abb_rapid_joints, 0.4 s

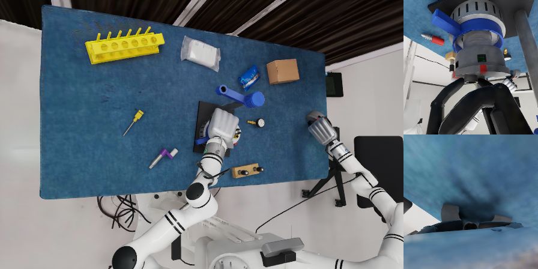R joints 26 -80 15 -44 -129 40 -21, 455 -487 37, 19 -51 -84, 68 68 -25, 20, tips -10 99 115, -28 116 144, -26 72 85, -38 80 64, -56 81 57. L joints -23 -108 -67 -109 -20 38 137, 406 50 150, -29 -66 -69, 90 -43 4, 20, tips 22 97 109, 48 121 135, 41 79 83, 54 82 67, 68 86 54. Camera 345 507 967, 6 -42 -91, -1 -91 42
T_ROB_R: MoveAbsJ [26.1,-79.6,15.5,-44.3,-128.6,40.4,-20.5], vmax, fine, tool0;
T_ROB_R: g_MoveTo 19.9;
T_ROB_R: Set_thumb [-9.6,98.8,115.3];
T_ROB_R: Set_index [-28.3,116.0,144.2];
T_ROB_R: Set_middle [-25.8,71.6,85.4];
T_ROB_R: Set_ring [-37.6,79.9,64.4];
T_ROB_R: Set_little [-55.7,81.0,57.0];
T_ROB_L: MoveAbsJ [-23.2,-108.3,-66.5,-108.7,-20.4,38.4,137.0], vmax, fine, tool0;
T_ROB_L: g_MoveTo 20.2;
T_ROB_L: Set_thumb [22.0,97.2,108.7];
T_ROB_L: Set_index [47.5,120.7,135.5];
T_ROB_L: Set_middle [40.6,79.3,83.0];
T_ROB_L: Set_ring [53.7,82.0,66.9];
T_ROB_L: Set_little [68.0,85.6,54.2];

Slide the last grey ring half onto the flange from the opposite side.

T_ROB_R: MoveAbsJ [25.9,-77.9,15.8,-46.5,-128.4,39.6,-20.9], vmax, fine, tool0;
T_ROB_R: g_MoveTo 0.0;
T_ROB_R: Set_index [-28.3,115.5,144.0];
T_ROB_L: g_MoveTo 0.0;
T_ROB_L: Set_thumb [22.0,97.1,109.0];
T_ROB_L: Set_index [47.4,119.9,135.3];
